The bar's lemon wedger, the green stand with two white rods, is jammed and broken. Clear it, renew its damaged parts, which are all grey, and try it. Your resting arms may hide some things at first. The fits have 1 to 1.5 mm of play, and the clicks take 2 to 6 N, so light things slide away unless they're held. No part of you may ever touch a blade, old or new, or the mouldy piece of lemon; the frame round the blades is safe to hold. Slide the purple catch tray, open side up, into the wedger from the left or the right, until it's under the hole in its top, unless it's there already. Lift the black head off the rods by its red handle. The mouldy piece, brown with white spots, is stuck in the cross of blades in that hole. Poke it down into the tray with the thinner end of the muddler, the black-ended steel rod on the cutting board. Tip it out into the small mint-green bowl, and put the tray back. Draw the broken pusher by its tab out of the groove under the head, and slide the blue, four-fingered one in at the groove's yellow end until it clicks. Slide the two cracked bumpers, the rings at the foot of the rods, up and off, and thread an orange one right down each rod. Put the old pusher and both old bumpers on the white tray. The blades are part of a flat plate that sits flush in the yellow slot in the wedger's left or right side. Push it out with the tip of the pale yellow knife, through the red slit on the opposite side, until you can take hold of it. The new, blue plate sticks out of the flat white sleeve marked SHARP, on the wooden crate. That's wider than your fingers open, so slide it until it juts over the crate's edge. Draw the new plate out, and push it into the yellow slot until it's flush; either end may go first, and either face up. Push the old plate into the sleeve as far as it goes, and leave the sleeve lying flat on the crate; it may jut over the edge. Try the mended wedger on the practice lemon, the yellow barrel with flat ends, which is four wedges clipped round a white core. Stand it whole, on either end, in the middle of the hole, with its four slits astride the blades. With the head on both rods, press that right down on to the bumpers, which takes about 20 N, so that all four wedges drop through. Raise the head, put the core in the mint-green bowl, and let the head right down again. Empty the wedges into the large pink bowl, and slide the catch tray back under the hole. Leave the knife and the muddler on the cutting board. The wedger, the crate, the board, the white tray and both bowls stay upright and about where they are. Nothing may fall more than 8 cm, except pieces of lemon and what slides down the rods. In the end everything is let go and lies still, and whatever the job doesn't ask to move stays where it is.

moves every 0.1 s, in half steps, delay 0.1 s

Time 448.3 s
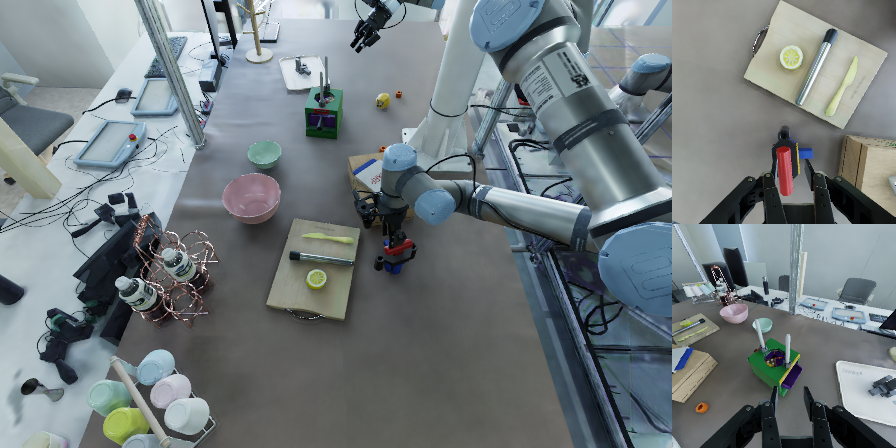C553 R516678602437571468455500590042 L536712392506600494471507596044

L342542482488534470500
L328536487490534467500
L316526496496534465500
L319502507502530465500
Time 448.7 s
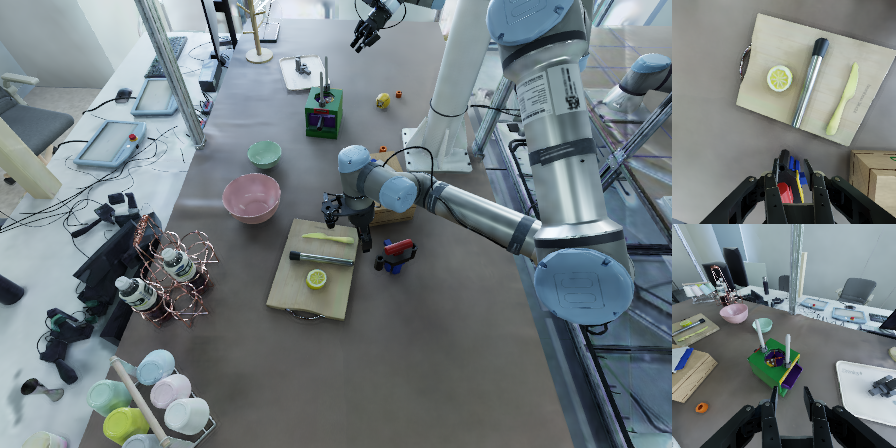C553 R516678602437571468455500590042 L518716390516598487487515598042

L324480518506528466500
L326476525512524469500
L326478531516522470500
L333506530520520472500
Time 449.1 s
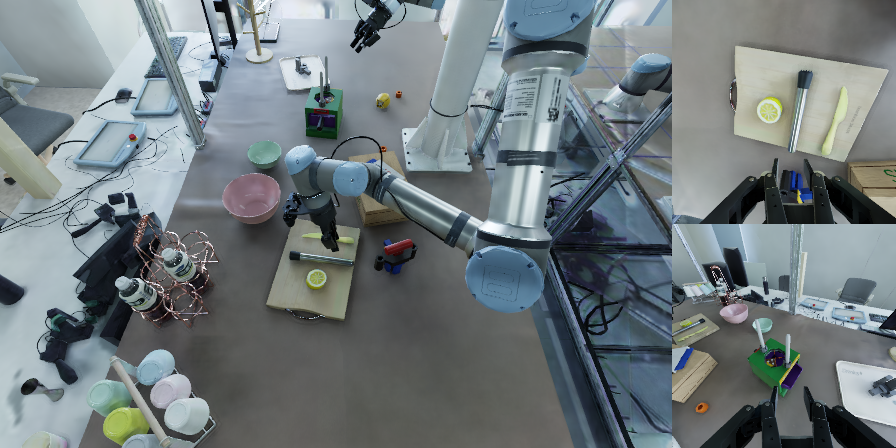C553 R516678602437571468455500590042 L496716391528595485501515599042

L340532525521518473500
L363550520520514478500
L385562515517512483500
L415556508513508487500
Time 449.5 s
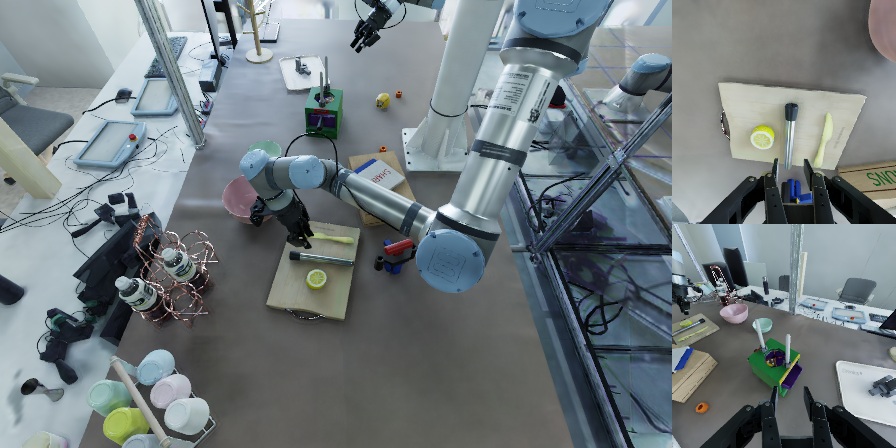C553 R516678602437571468455500590042 L478719395538592490510506599042

L439548504511506492500
L462532501507504496500
L477520500
L487510498
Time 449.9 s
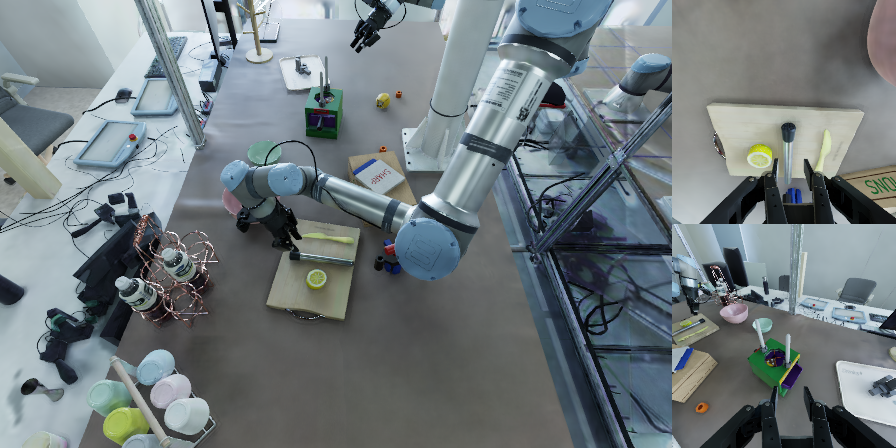C553 R516678602437571468455500590042 L469725396541591494513501599042

L493504499
L496502499
hold
hold
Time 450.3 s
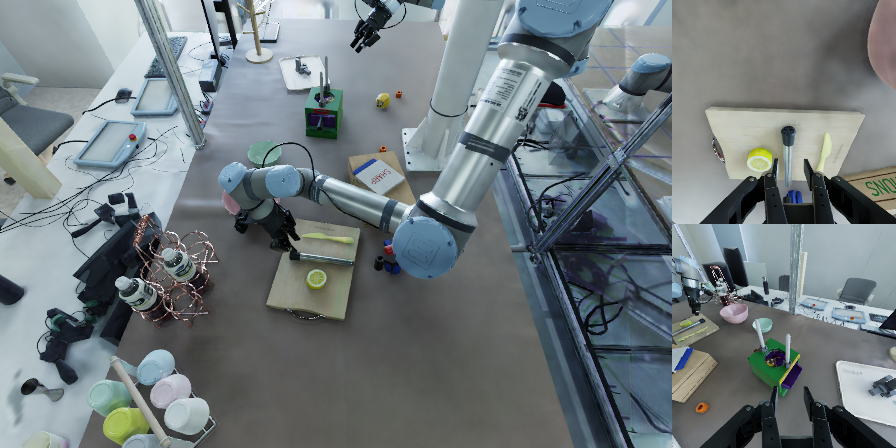C553 R516678602437571468455500590042 L468726396542591494514500599042

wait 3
L506508500
L510516499
L521538496499498499500
L533556496499496499500
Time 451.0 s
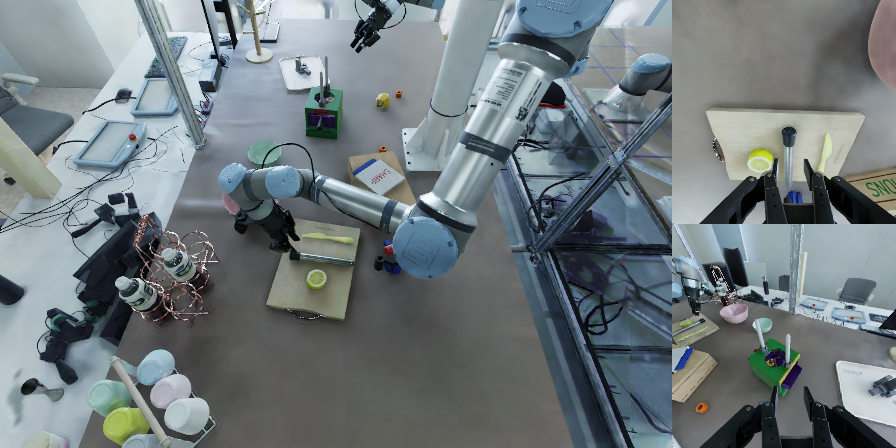C553 R516678602437571468455500590042 L468726395541591494514500599042

L535564496
L535564496
L531558497
L528554497
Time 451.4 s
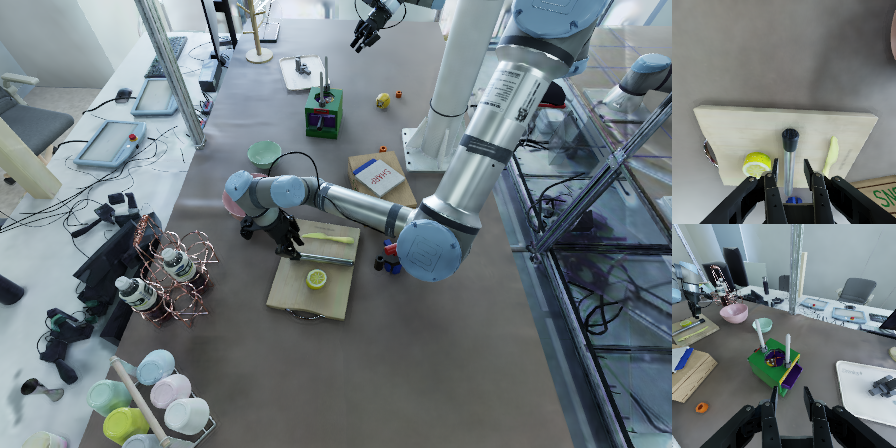C553 R516678602437571468455500590042 L471733395542591495512500599042

L527550499
L525550497
L524544499
L521538499
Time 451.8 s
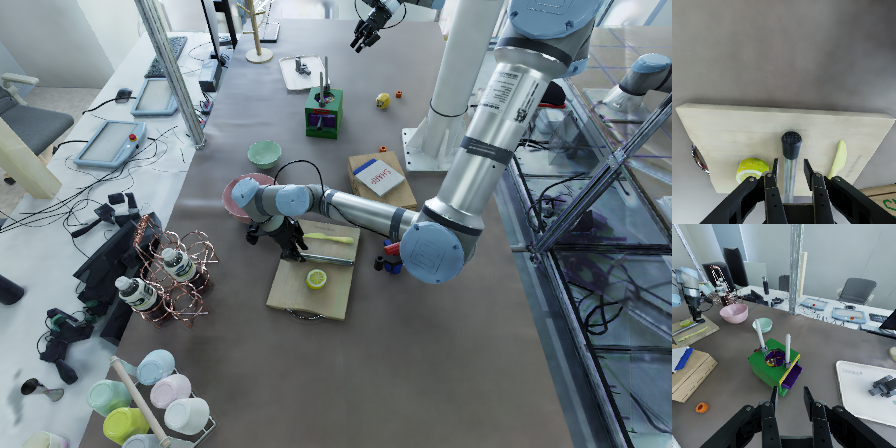C553 R516678602437571468455500590042 L474738394542591495512500599042

L516528499
L511520500
L508512500501500499460
L506508500501500499460
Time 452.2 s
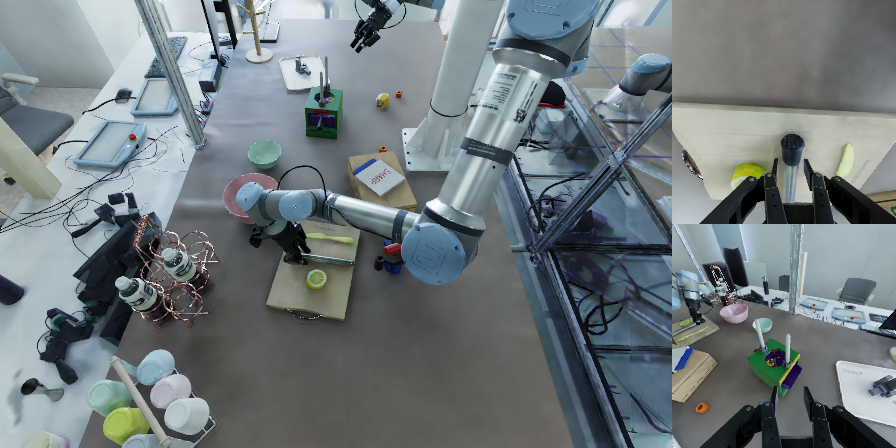C553 R516678602437571468455500590042 L476742394542591495512500599042

L506504500501500499460
L504504501
L503502500500500500470
L503502500500500500477
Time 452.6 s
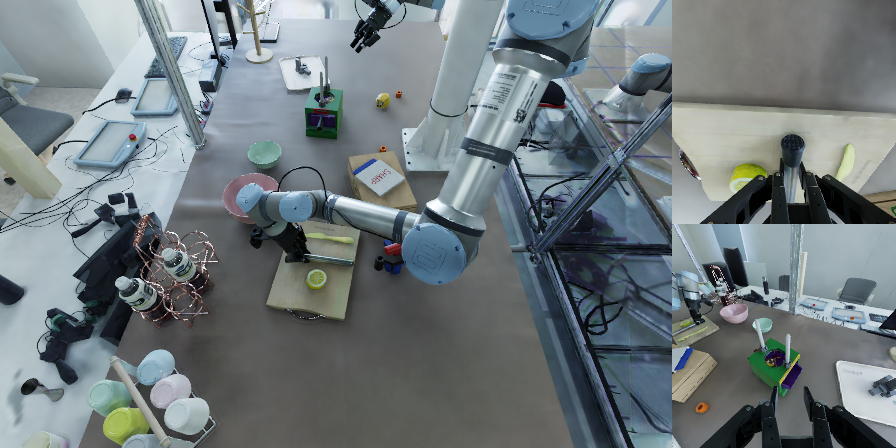C553 R516678602437571468455500590042 L476742394542591495512500599023

L503502500500500500477
L503502500500500500477
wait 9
L503488500
L503476500
L503444506
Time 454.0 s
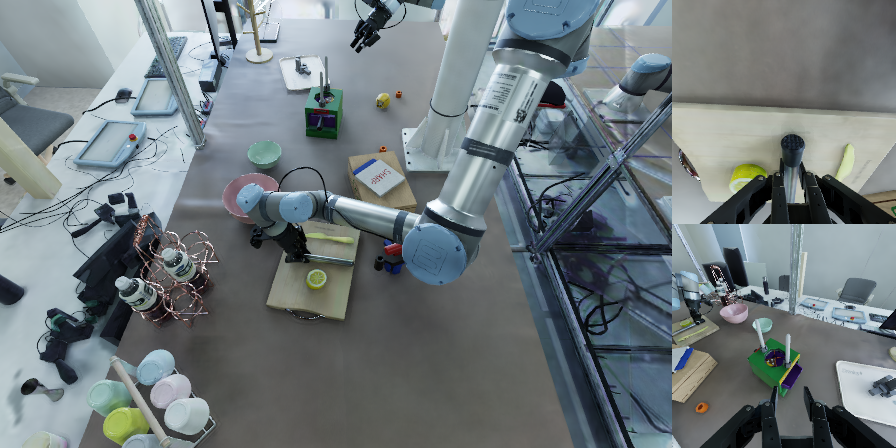C553 R516678602437571468455500590042 L476742394542591495512500599023

L498416510499502501490
L491404534500510506490
L490404558498518510490
L486406600498530516490
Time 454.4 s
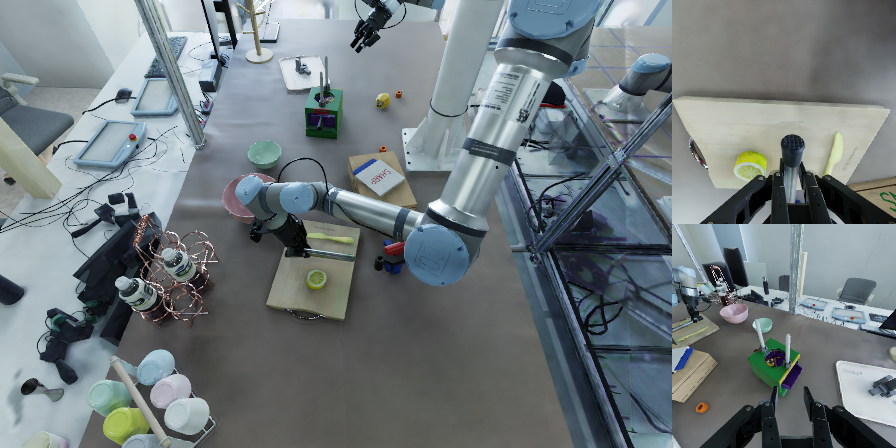C553 R516678602437571468455500590042 L477735396542591495513500599023

L483408637498538521490
L487406667501546527490
L491402688503550531490
L500394697504552533490
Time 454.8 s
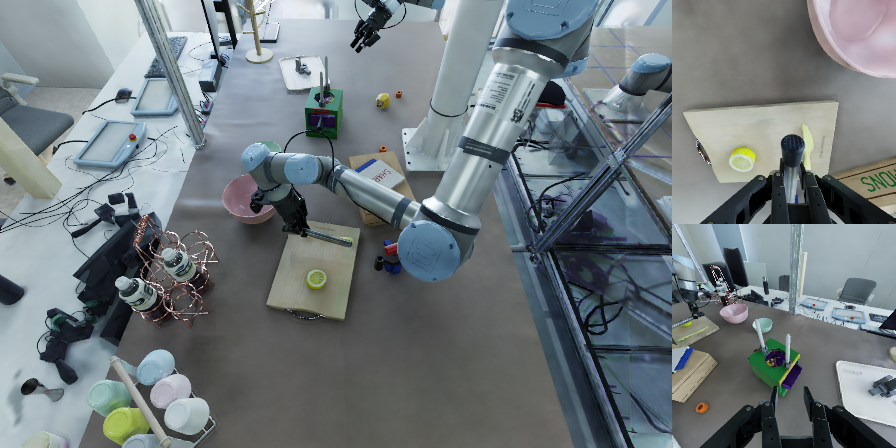C553 R516678602437571468455500590042 L475724410533594489527502596023

L505388702507552535490
L515380701508552537490
L524374698510552538490
L532366693511550540490
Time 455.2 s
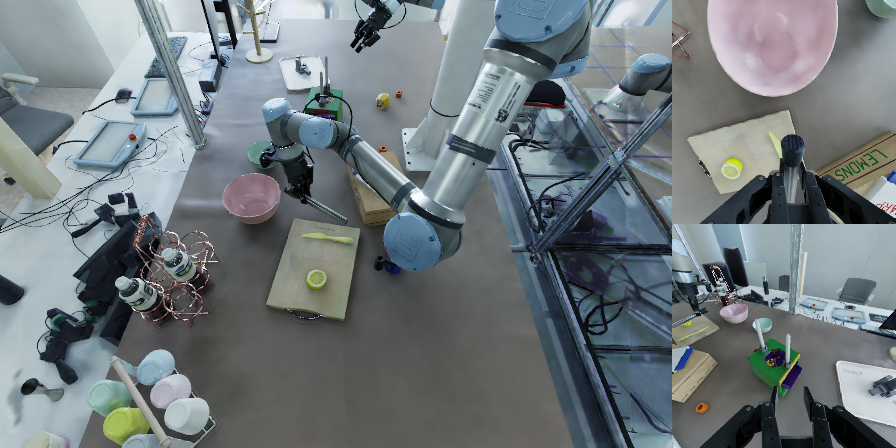C553 R516678602437571468455500590042 L475711434517598486547505588023

L539362688514548540490
L548354680518544541490
L555350676521542541490
L555356679526540544490
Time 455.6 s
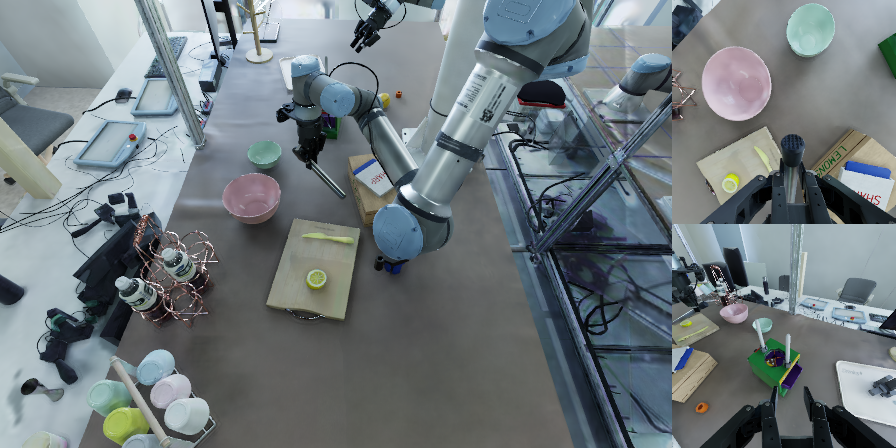C553 R516678602437571468455500590042 L480695457498599489563509577023

L552364684529540547490
L539386700534538548490
L526408712536538548490
L511438722538536547490
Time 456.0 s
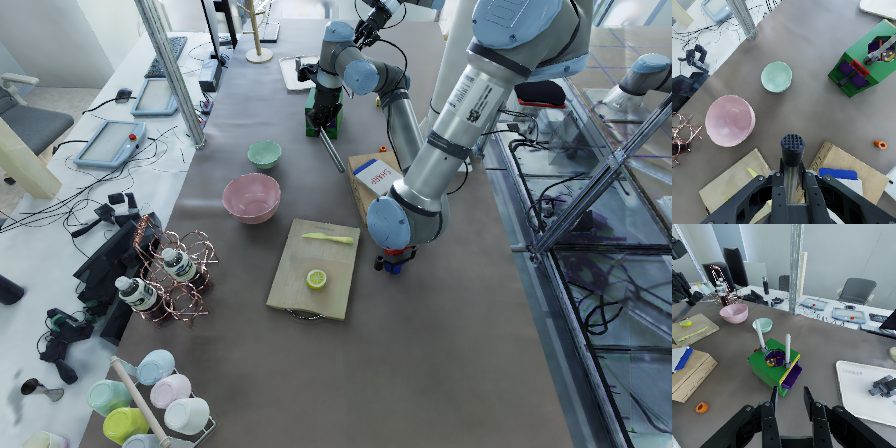C553 R516678602437571468455500590042 L485680479479598503573514566023

L499462728539534546490
L498480732542528543490
L499494733545524540490
L512496735551520537490
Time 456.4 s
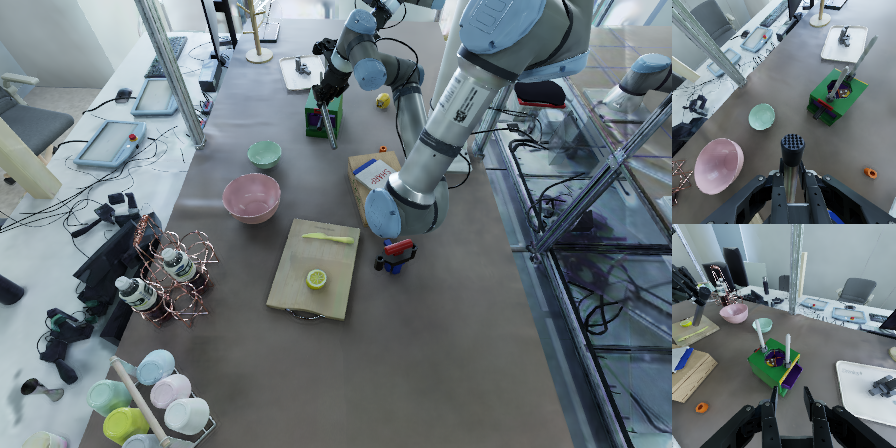C553 R516678602437571468455500590042 L486675506463590522579519558023

L526494735556518534490
L543486732562514532490
L557480730566510527490
L570472711568506523490
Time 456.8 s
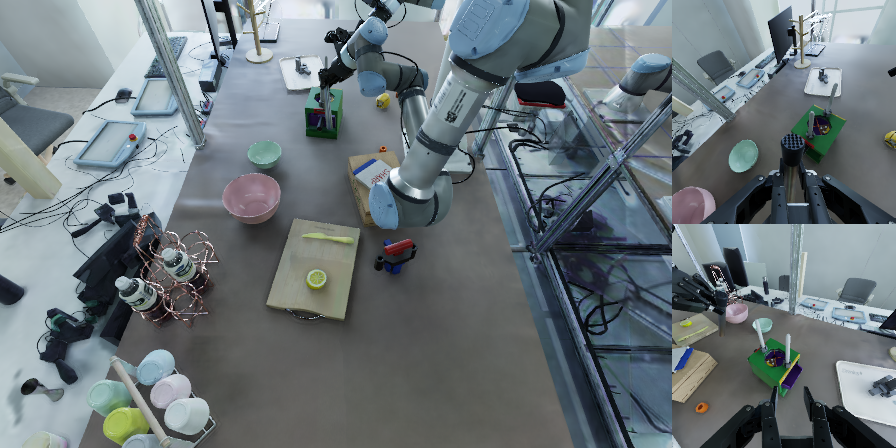C553 R516678602437571468455500590042 L488675534453576544581518555023

L578468693569502519490
L576468660564500513490
L570470634558498510490
L539480605547496507490
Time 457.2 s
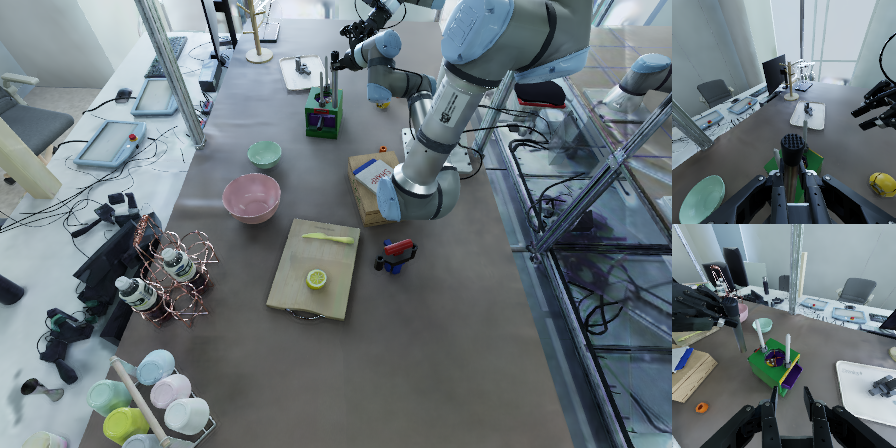C553 R516678602437571468455500590042 L497672558448557564581510557023

L509490586538496505490
L470504569525496503490
L439516557517498500490
L432518542508498500490
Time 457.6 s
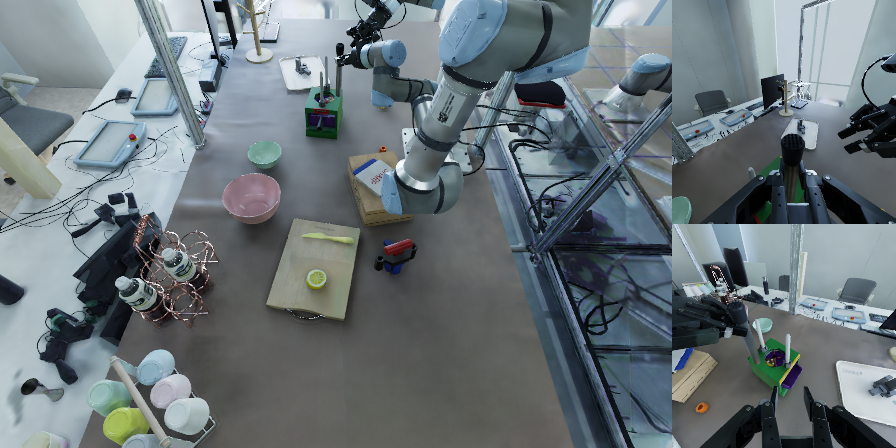C553 R516678602437571468455500590042 L499671569446545571580502559023

L433516529
L450510518
L467504510
L480498505
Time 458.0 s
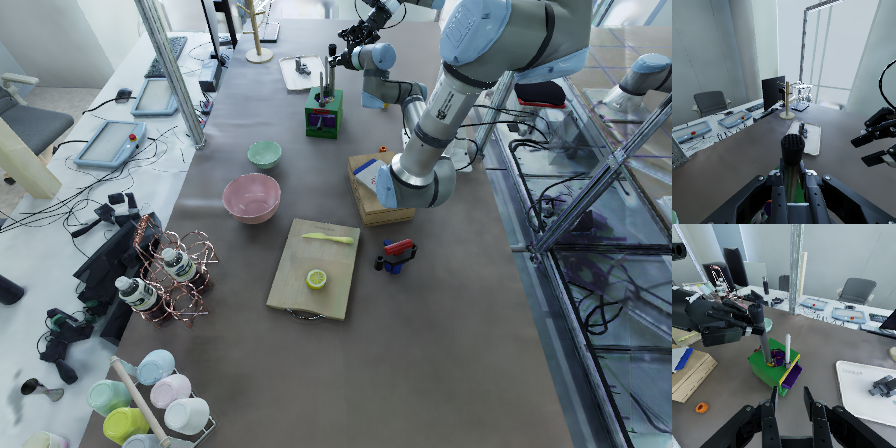C553 R516678602437571468455500590042 L492674574446543572580500560023

L489496503
L493494501
L494494500
L497496500
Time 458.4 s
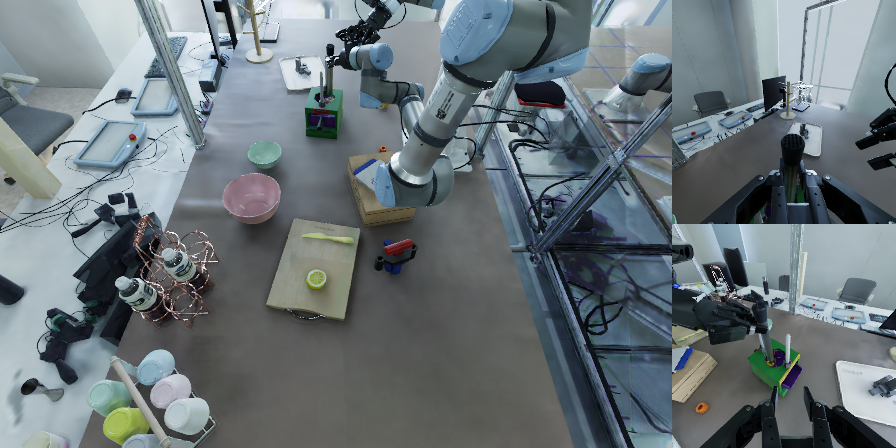C553 R516678602437571468455500590042 L491674574446543572580500560023

hold
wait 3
L501510499
L501520499
L501530499499500499490
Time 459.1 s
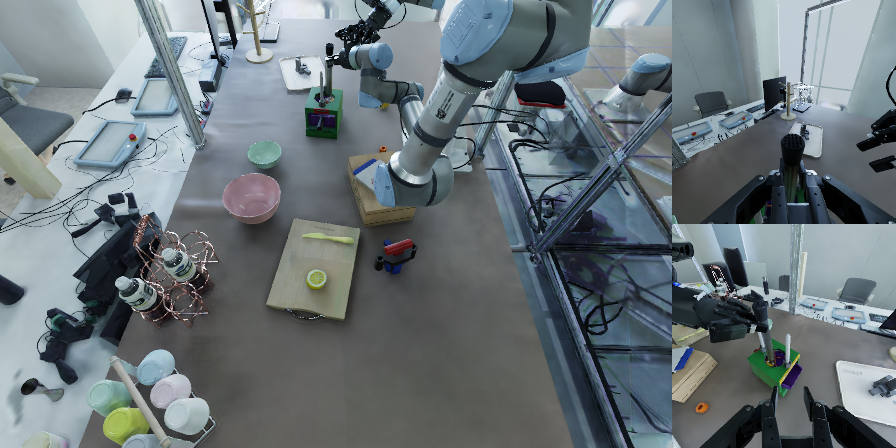C553 R516678602437571468455500590042 L490673574446542572580500560023

L503540497
L504542499
L504542499
L503540500
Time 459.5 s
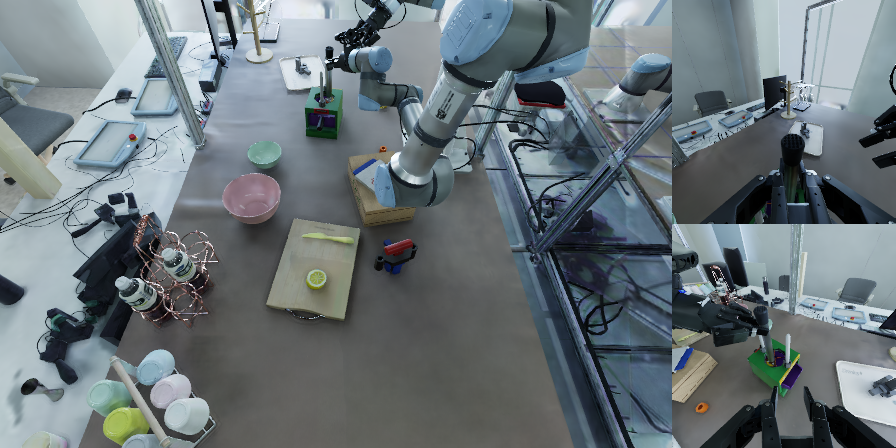C553 R516678602437571468455500590042 L490677574446543572580500560023

L503540500
L503540500
L504540499
L503534500
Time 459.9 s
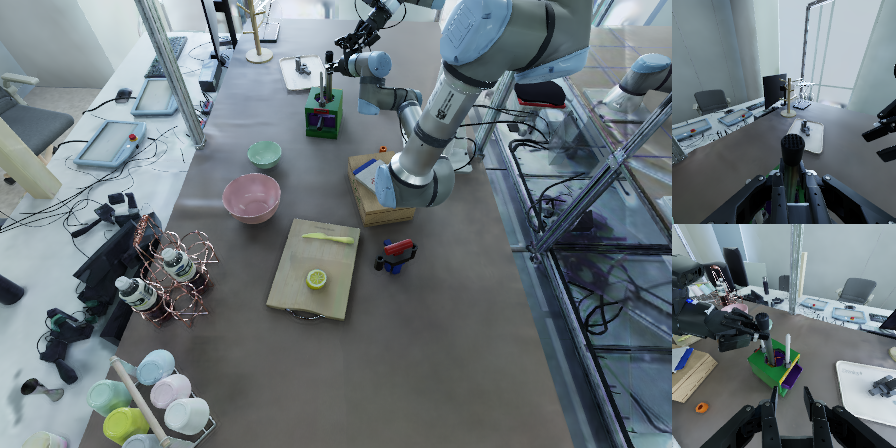C553 R516678602437571468455500590042 L490681574446543572580500560023

L503528500
L503522500
L503516500
L504502499
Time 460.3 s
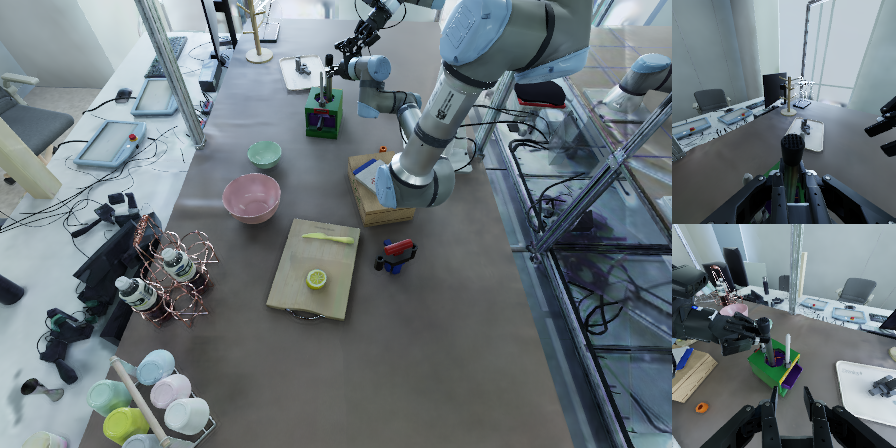C553 R516678602437571468455500590042 L490684574446543572580500560023

L504492499
L504468499
L504444499
L503430500
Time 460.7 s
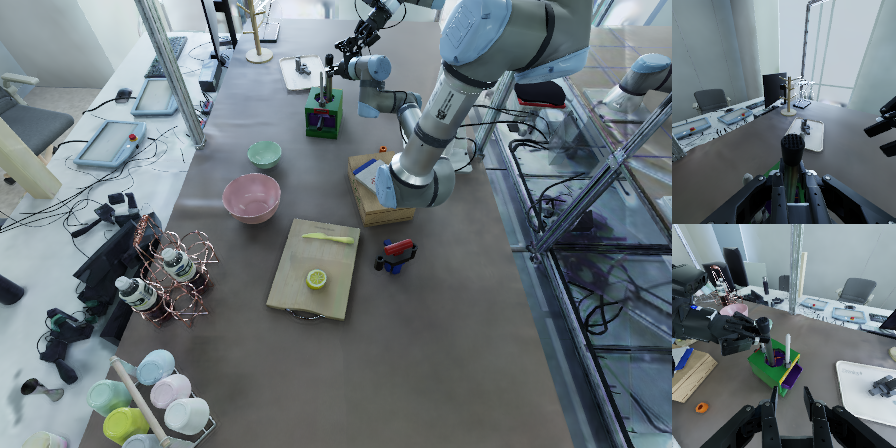C553 R516678602437571468455500590042 L490683574446543572580500560023

L500422500
L500430500
L500444500
L500462500
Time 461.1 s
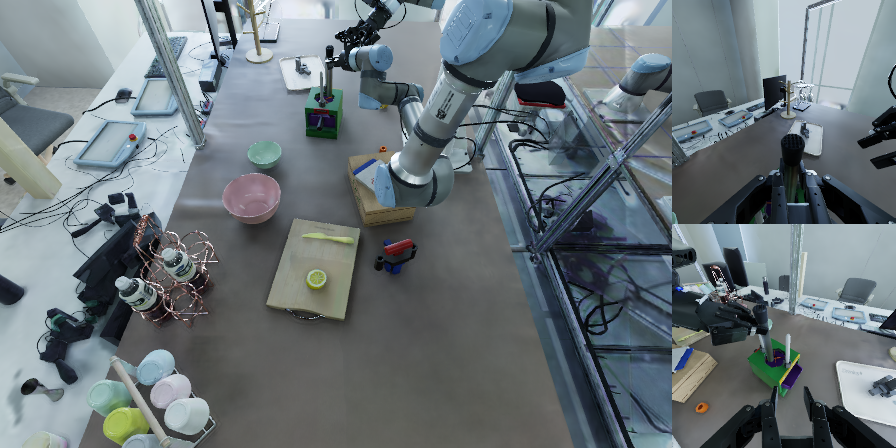C553 R516678602437571468455500590042 L490674574446543572580500560023

L500476500
L501488501
L501494501
hold
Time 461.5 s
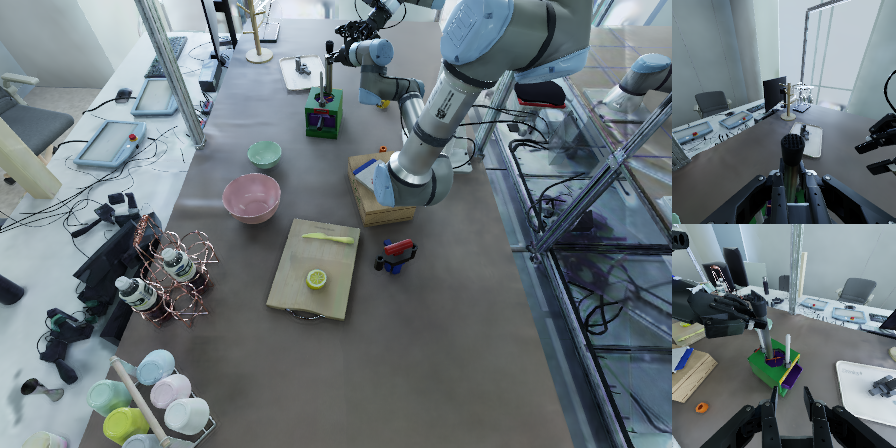C553 R516678602437571468455500590042 L490671574446543572580500560023

hold
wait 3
L511498494
L523494492
L551484481
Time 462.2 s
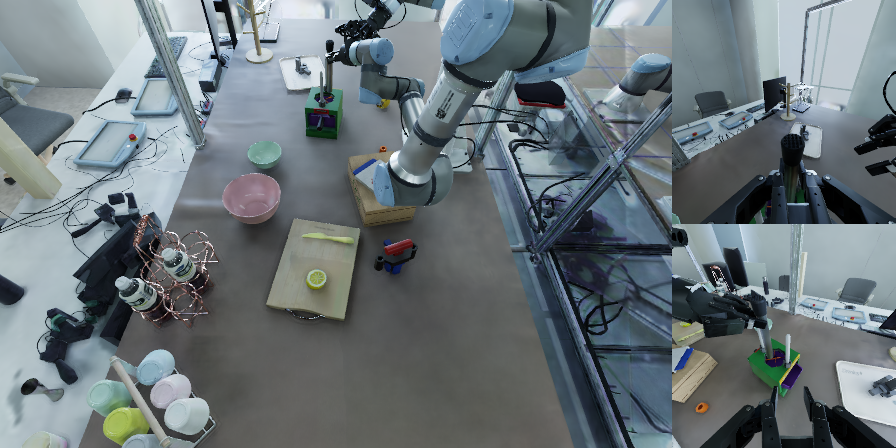C553 R516678602437571468455500590042 L491670574446543572580500560023

L577478472497502500490
L574480458490502498490
L564482448484502498490
L526496430473502498490
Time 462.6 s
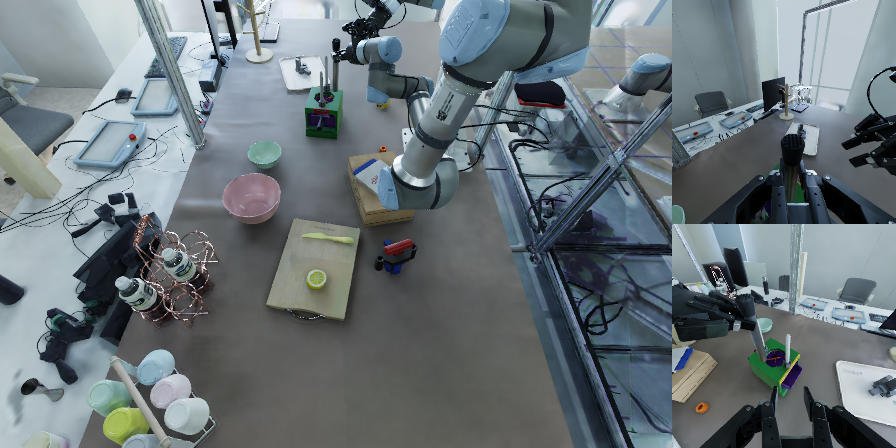C553 R516678602437571468455500590042 L497668571446544572580501560023

L492508415463502497490
L460520382451502492490
L433528352441502488490
L425528321435498482490
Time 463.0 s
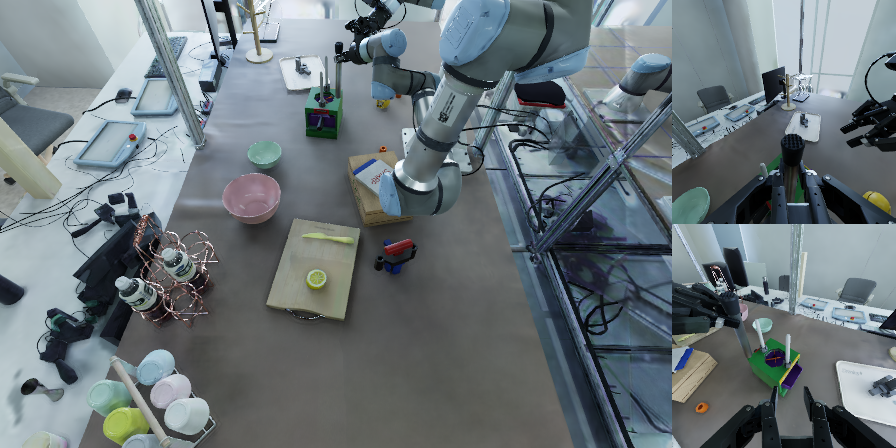C553 R516678602437571468455500590042 L498668561447555565581508558023

L425526299431496478490
L437520282434492475490
L448512270435488471490
L467504266441486468490
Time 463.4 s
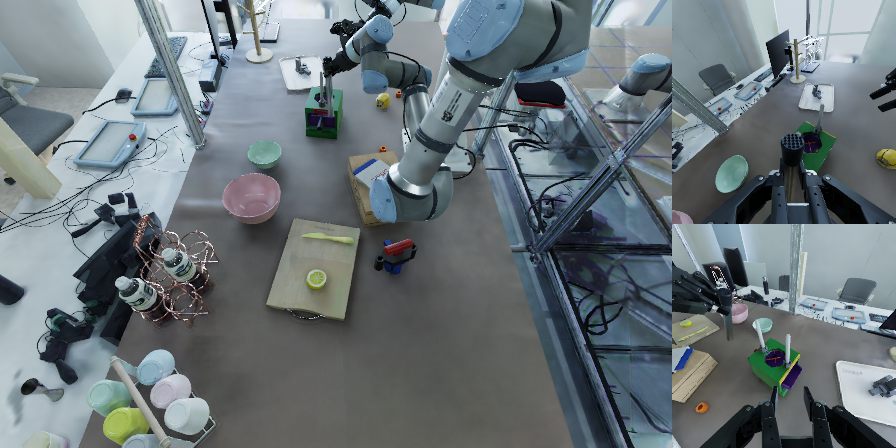C553 R516678602437571468455500590042 L489671539452574547581517556023

L481496266447482466490
L496496265452478463490
L506496264457474459490
L506514267459468456490
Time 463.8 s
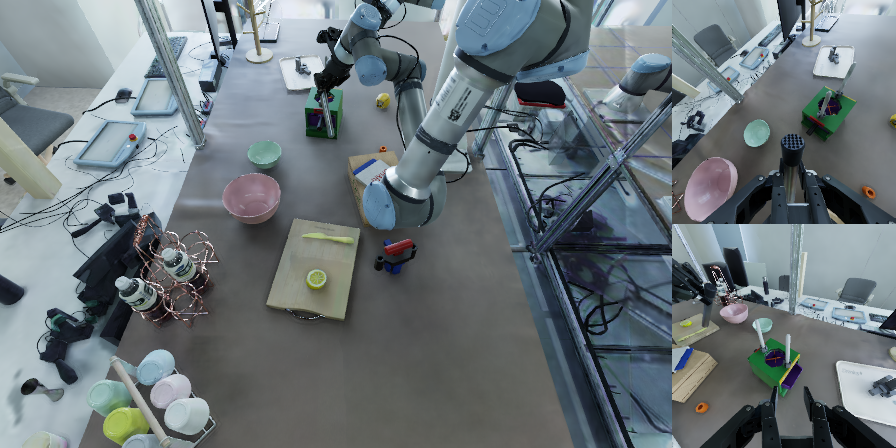C553 R516678602437571468455500590042 L486671511461589525580519557023

L501530269461466454490
L486562281462462453490
L474588293465460453490
L461614309469460454490
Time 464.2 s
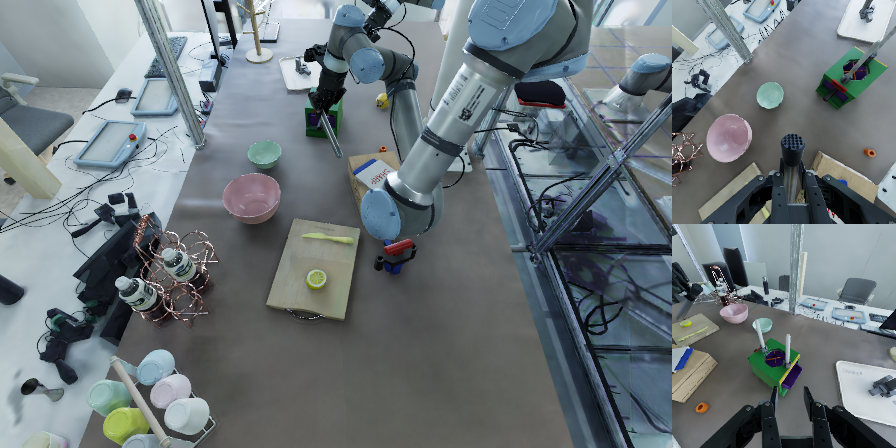C553 R516678602437571468455500590042 L485674484476597505575515565023

L451632319474458456490
L449640323478458457490
L449644323481456457490
L456642319483456460490
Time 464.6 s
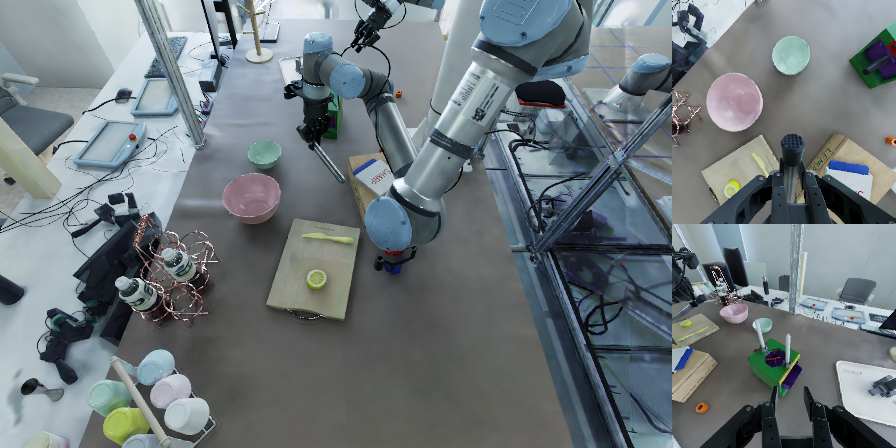C553 R516678602437571468455500590042 L480689462495599491565510575023

L461640314486454460490
L471634307489452463490
L478628303490450462490
L488622299493448465490
